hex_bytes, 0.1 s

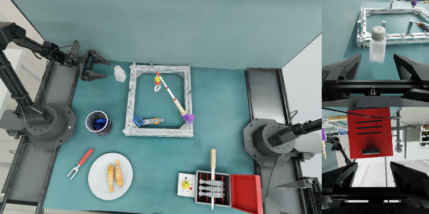R 387 629 -69, -94 32 9, -12 -7 -99, 68. L -260 733 478, 96 24 -11, -11 -2 -99, 66. Camera 802, 1 93 36, 100 -1 0

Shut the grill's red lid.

8107F281580A7E37D00AB80080080080080080013B
